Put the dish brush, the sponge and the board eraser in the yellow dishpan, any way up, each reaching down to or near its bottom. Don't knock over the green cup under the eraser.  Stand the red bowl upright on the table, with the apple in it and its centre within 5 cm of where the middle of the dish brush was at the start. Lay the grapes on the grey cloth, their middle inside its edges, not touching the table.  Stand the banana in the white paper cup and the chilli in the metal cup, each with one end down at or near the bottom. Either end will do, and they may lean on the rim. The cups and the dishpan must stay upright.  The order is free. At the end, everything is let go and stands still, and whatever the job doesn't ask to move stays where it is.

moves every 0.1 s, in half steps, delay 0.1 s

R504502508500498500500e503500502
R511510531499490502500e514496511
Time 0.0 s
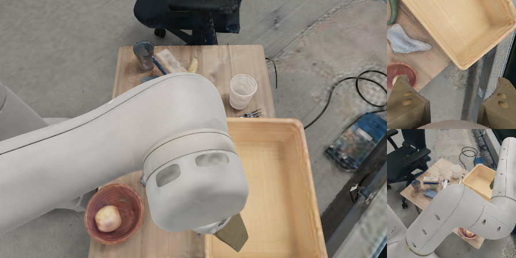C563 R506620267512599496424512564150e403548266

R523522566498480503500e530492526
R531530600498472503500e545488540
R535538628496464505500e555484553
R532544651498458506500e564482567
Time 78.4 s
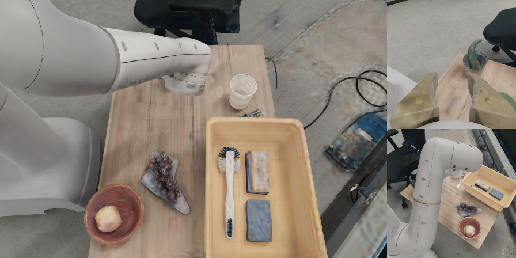C563 R458651390444552565419483444065e442544315

R501510440483492492500
R502510428482492491500
R501506456489496494500
R501506456489496494494
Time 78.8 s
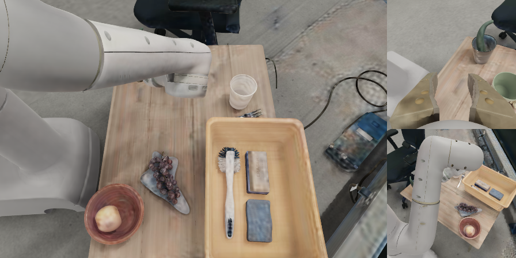C563 R457653379444561557421481442065e439541315

R500510437483492492494
R503510427479492491500
R501506456486496495500
R500508457489496494495
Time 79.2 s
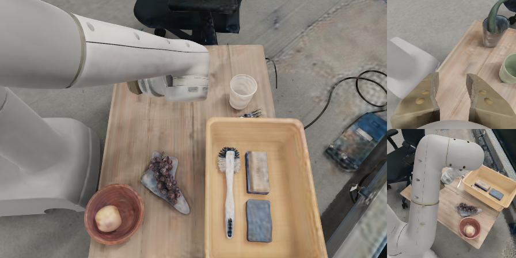C563 R457655367445569547422478441060e436538314

R501512440485492493495
R502512428482492491500
R501506456488496493500
R501508456488496493494
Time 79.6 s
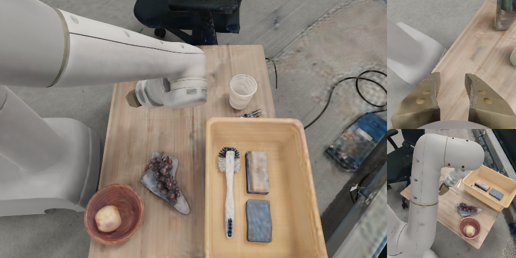C563 R457658354446576536424476439056e433535314

R502514438483492492494
R502514428480492493500
R501508456488496496500
R501510456489496494500
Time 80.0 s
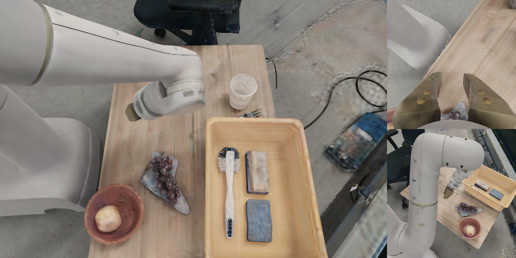C563 R457660342449582525426473438050e431533313

R501514440485494491500
R502514428482494491500
R503508457488496496500
R501510456488496496500
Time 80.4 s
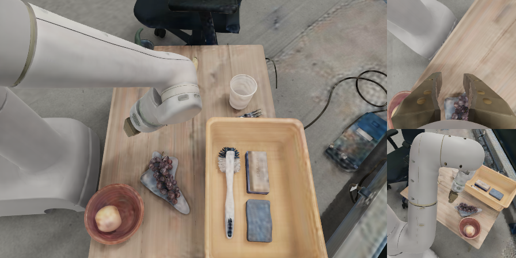C563 R457663331452587514427470438050e429532313

R501516440483492492500
R499516429482492491500
R500510457489496494500
R501510456489496494500
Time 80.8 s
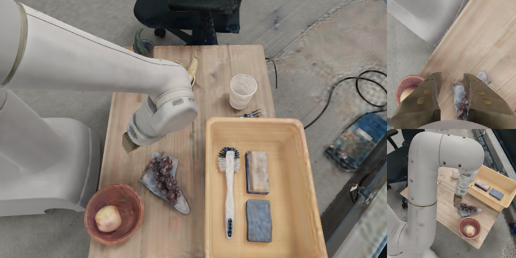C563 R457666319456590502429467438050e428531313

R504514440483494492500
R502516428482492491500
R500510457489494494500
R499512459489496494500
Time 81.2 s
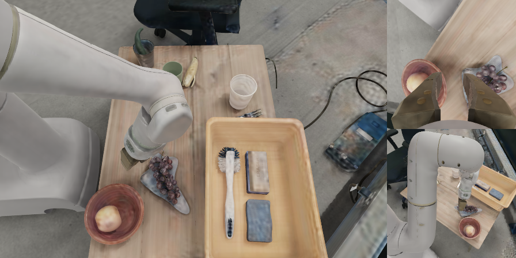C563 R457669307461592491431464438050e428530313

R503516450486496495500
R499514449486496495500
R499514459489496494500
R498510473492496497500
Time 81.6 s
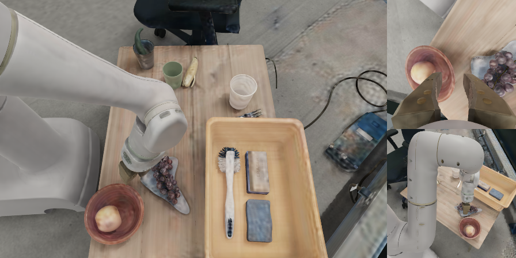C563 R458671299465592483431462438050e428530314

R501508478494498498500
R502508481494498498500
R499508482
R499506484496498499500
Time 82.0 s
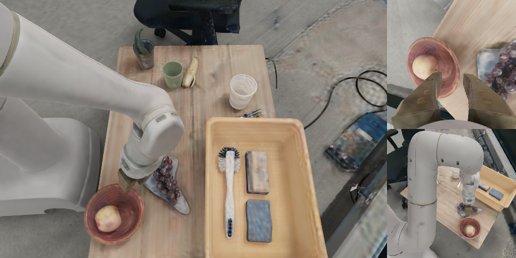C563 R458673293467592478432461438050e428531314

R501506486
R500506487497500498500
R501506488
R500504487496500499500
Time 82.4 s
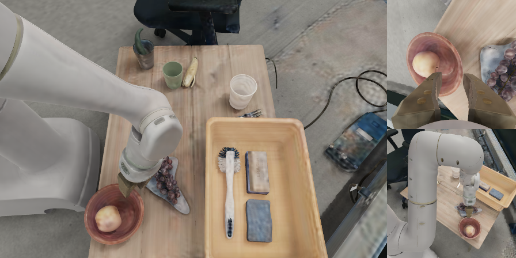C563 R458674290468592475432460439050e429531315

R500502490
hold
hold
hold
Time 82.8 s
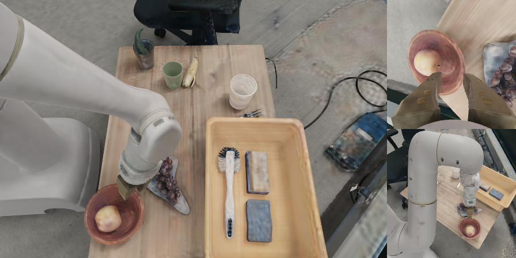C563 R458674289469591474432459439050e430532315

hold
R500528500
R500552500
R496564499
R496562499
R497540500
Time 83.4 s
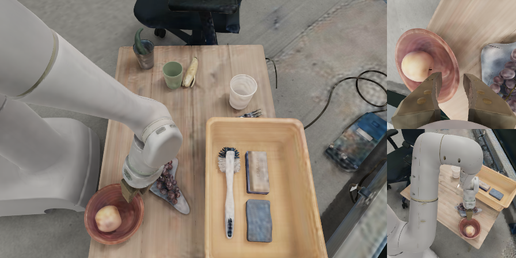C563 R458684289469591474432460439050e436536318

R497526500
R502524501
R500516500500500500460
R500506500500500500460
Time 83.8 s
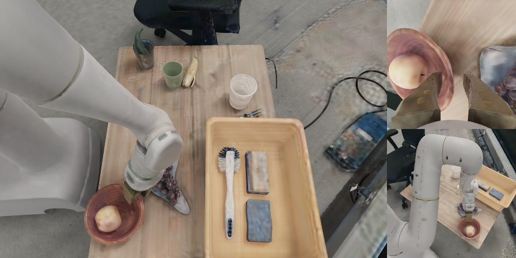C563 R458689289469591474432459439050e440540319

R502502501500500500464
R502502501500500500484
R502500501500500500491
R500500500500500500491
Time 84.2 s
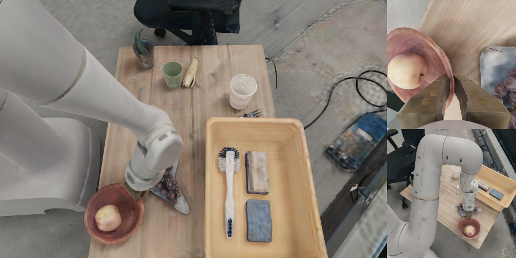C563 R458690289469591473432459439010e440541319

R499500502500500500491
R500488503
R502476501
R502458501
R502446501
R503464502
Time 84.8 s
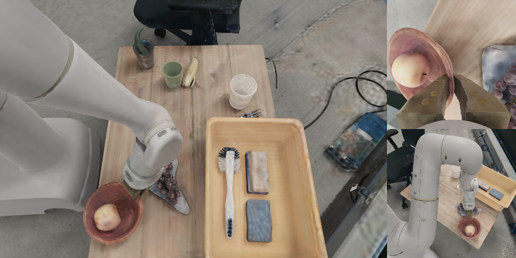C563 R457684289468591473432458439010e437538319

R503486502
hold
hold
R505482509501502498491
R513464520501506498491
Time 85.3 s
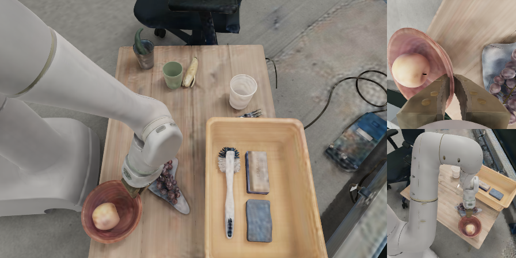C563 R458681289469591473432459439010e434535318

R523442533501510498491
R528430542501512498491
R537436554501514498491
R539446561501516498491
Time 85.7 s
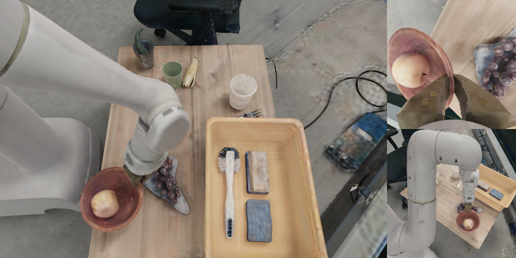C563 R461670295466591476427459445010e430531318

R543470566501516498491
R543486566500516497491
R531496552500512500491
R531498552500514500491
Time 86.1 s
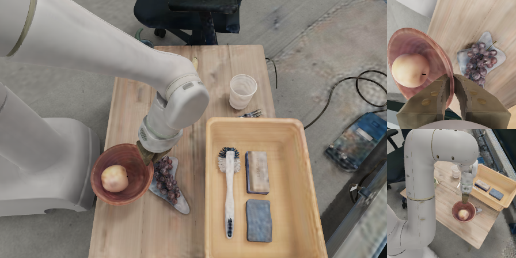C563 R469664308465592480421460454010e430531322

R536498555500518500491
R532498553500514500491
R531500552499514502492
R536500558499516502492
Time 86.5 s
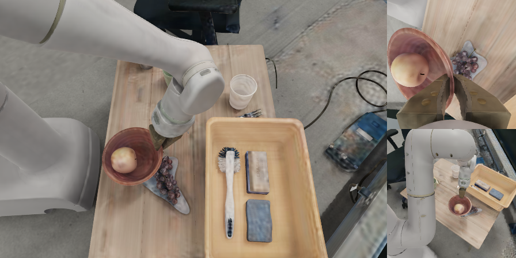C563 R475663318463591485416460463010e435533327

R532500553500514500491
R532500553500514500491
R536498558500516500491
R531500554500514500492
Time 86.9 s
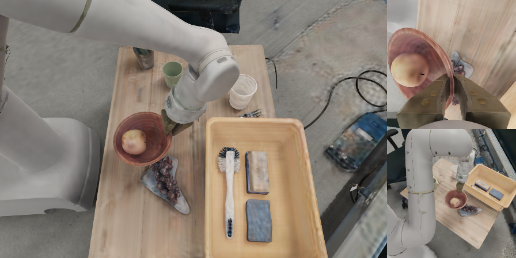C563 R481663328461591488413459472010e439536333

R531500552500514500491
R534500557500516500492
R532502553500514500491
R532502553499514502492
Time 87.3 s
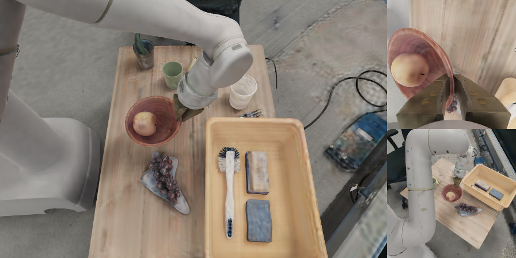C563 R488663340460592493410460482010e443540339

R536500558499518502491
R530500553500514500491
R531502552500514500491
R536500558500516500492
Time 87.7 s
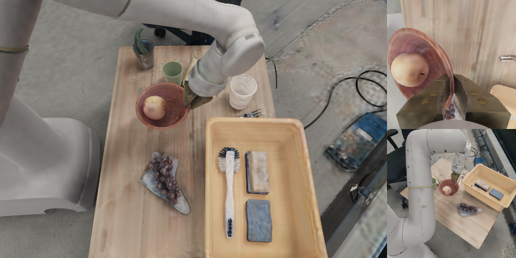C563 R495663352459591498409459493010e447545346

R531502552500514500491
R525518542500512500492
R525534540500512500492
R516558528500508500492
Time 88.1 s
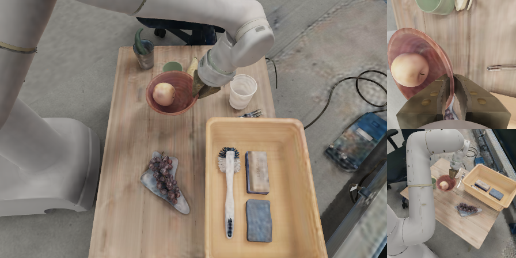C563 R500663360459591502409459502010e450550350

R507572513
R499556504
R499550502
R500546500
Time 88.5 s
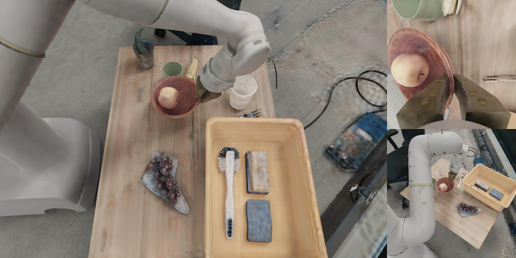C563 R503676364460592503409460505010e455558354

R498546499
R500536500
R500526500
R499520502
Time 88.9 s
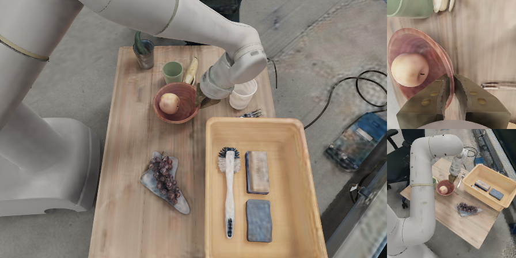C563 R503684364460591503409460505010e457562355

R500518503
R500516503
R502514501
R502514501
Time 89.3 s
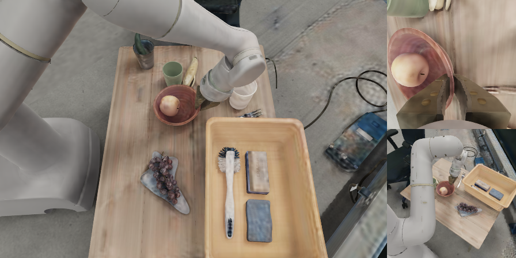C563 R502687364460591503409460505010e458564356

R499514502
R499514502
R499514502
R499512502499500502533
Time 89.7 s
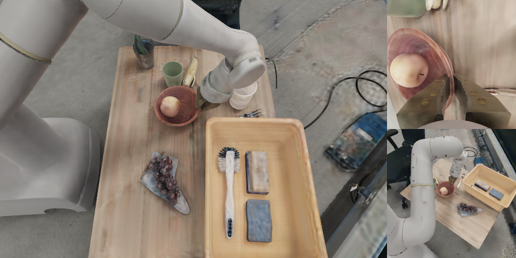C563 R503688364460592503409460505010e459565356

R496508502499500502533
R498504503500500500525
R500500503500500500507
hold
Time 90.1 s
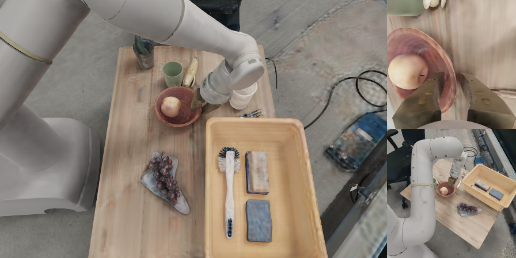C563 R503690364460591503409459505041e459566356

hold
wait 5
R499478502
R499454502
R501432511501500496500
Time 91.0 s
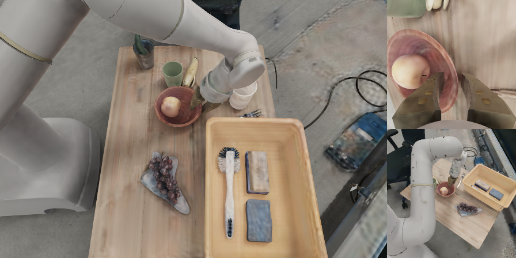C563 R502687365459591503409459505042e458564357

R501422521499502494500
R499436547496502489500
R498458564494502485500
R496474560496500489500
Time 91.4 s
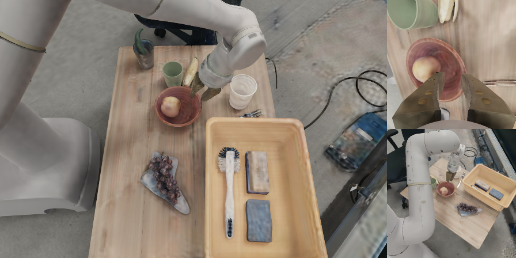C563 R502675370464593501407464509042e453555359

R498486559496500489512
R498496564494502485512
R495496575494502485506
R494496576494502485516
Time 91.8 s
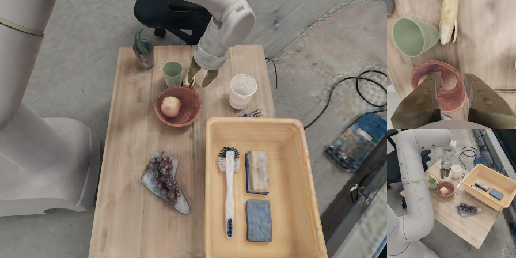C563 R502674383472596498404473512053e447551368

R494498576494502485516
R494498574494500485509
R494500574494500485508
R493504575494502485507
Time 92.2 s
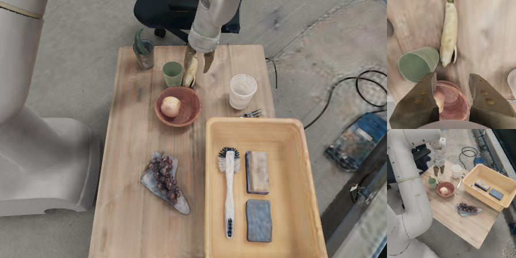C563 R501674395481598494403482515069e442548377

R493506571494502488505e479498540
R495516559494500488500e488506531
R497522550497500490500
R494524541496500495500
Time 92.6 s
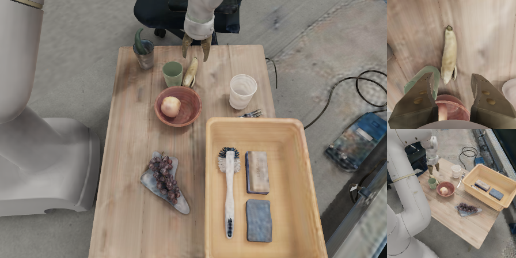C563 R501676410492599490402494518076e438548387

R496520532496500495500
R500512520e503506502
R499512512498500496500e510504490
R498514509
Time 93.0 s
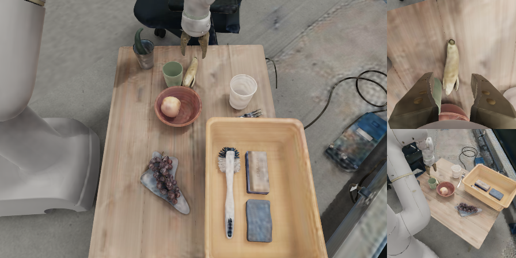C563 R500679415495599488402497518076e437551392

R500512510
R501512508498502499500
R500512507
R500510507e513504487
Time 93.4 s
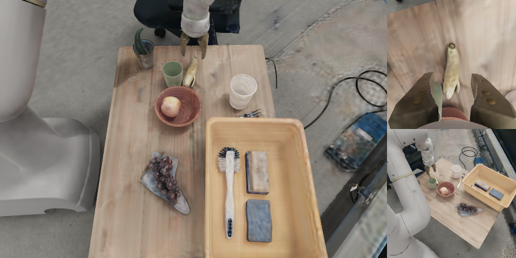C563 R500682417496599487402499519076e438552392

R502510507500500497500e516504479
R501508506
hold
hold
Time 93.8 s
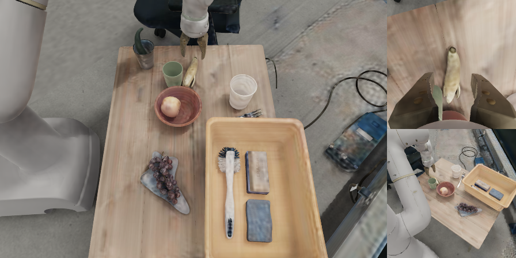C563 R500684418497599486402500519076e440553390

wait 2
R501522498
R501544498
R498554496
R498552496e521530499
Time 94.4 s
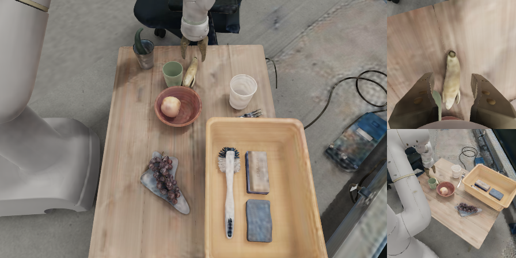C563 R500687419498599487402500519076e441555391

R500540497e520524493
R499530494
R501516496500500500460
R500506497500500500460
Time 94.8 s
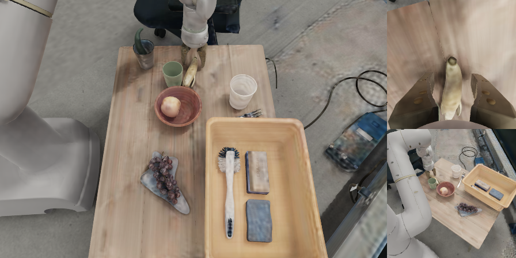C563 R500695419498599487402500519076e444560391

R500502500500500500460
R498500499500500500460
R498500499500500500469
R498500499500500500473
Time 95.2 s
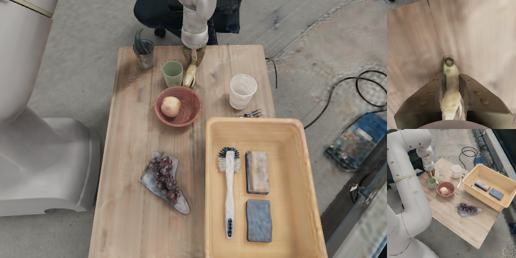C563 R500696418498599487402500519028e444560392

R498500499500500500474
R498500499500500500474
R503490500
R508480499
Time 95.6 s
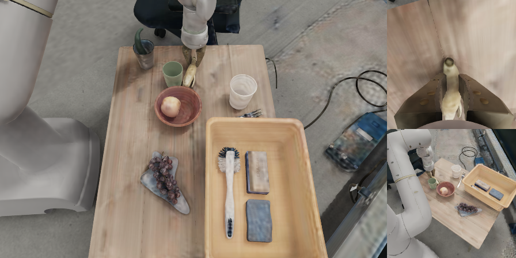C563 R500696418498599487402500519027e444560391

R522470501
R533466500
R528462499e511494473
R518458499e508488470
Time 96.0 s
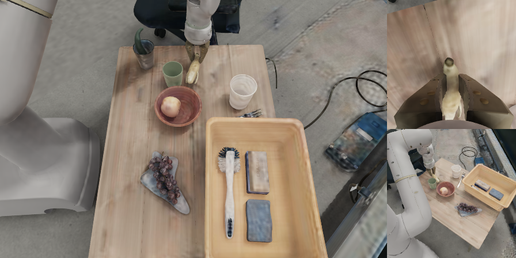C563 R504691418498599487402500518027e445559390

R509472502
R504488501
hold
hold
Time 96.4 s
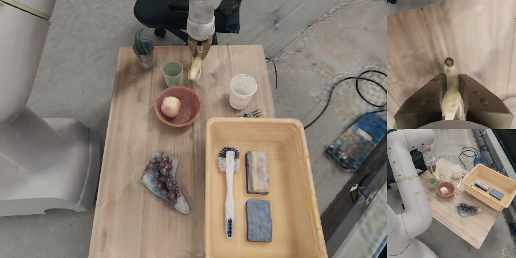C563 R505686419498599487402500519027e445558386

hold
R501474498
R500450500
R507428498502502497490
R511418496506504495490
R520430487513510487490
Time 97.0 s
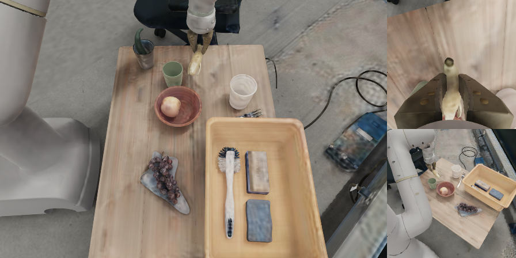C563 R506677418498599488402501520027e443552382

R526444480519516482490
R529456469521518479490e483446424
R533460467524518476490e481448423
R530466468524518476490
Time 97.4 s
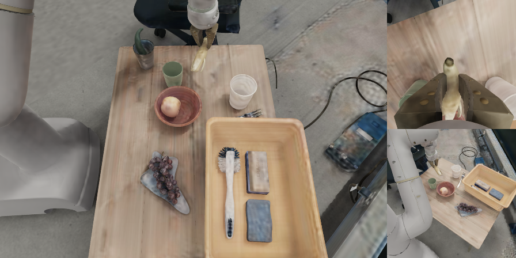C563 R511667414511599500406511531027e439542371

R530464468523518477490
R530464468523518477490
R531464466523518477490
R530466468523518477490
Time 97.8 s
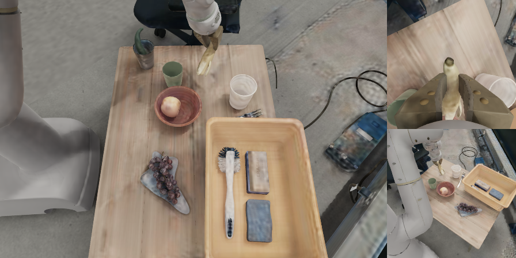C563 R518661407529595514413520546027e434533362

R530466470523518477490
R529468469521516476490
R528468471521516476490
R525470474520516477490e457492578
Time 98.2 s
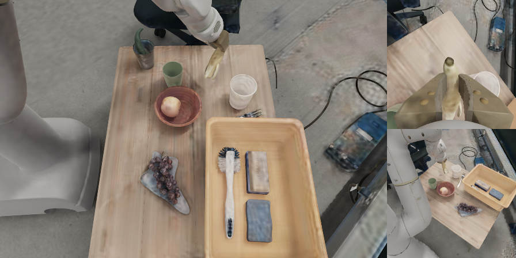C563 R525654400547585525425524561027e428528362

R526470477520516477490
R528474474520518477490
R528474471520518477490e479530600
R529476469520518477490e489534590
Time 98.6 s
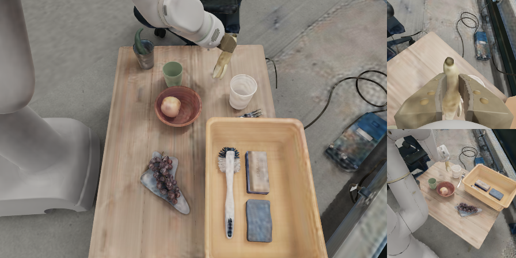C563 R531647395564570531438524575027e421529376

R527480468517518478490
R530482465518518476490
R531486463518518476490
R529494462519518479490e529528512
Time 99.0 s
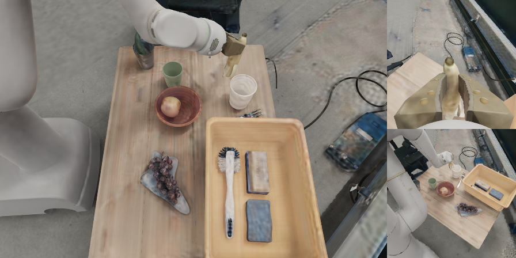C563 R538641389579552532452520586027e421535390

R525500464517518481490e533522493
R515500474511512489490
R513504480509508492490
R516498482511510489490
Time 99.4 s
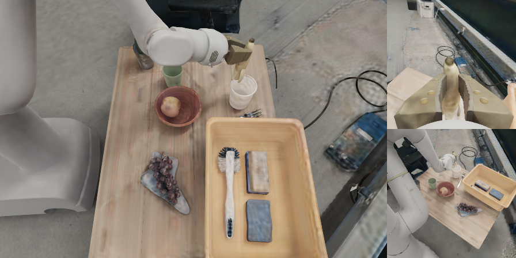C563 R542639383588539529463515592027e427540391

R515504481509510489490e524508478
R510504487506506492490e524498466
R509498489506504495490
R509496489506504495490
